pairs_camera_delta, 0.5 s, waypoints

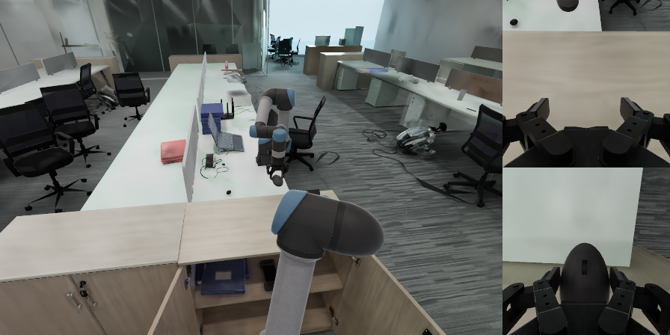R 156 59 1521, 0 85 53, 99 -9 15, 58. L 246 211 1211, -9 25 96, 99 -7 11, 85. Camera 1342, 0 -85 -53

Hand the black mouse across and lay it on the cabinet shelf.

R: position x=+56 y=+52 z=-74 rotation rx=-0.1 ry=+1.6 rz=+1.0 grip=-40 | L: position x=-21 y=-81 z=+112 rotation rx=+0.9 ry=-0.4 rz=+0.3 grip=+1
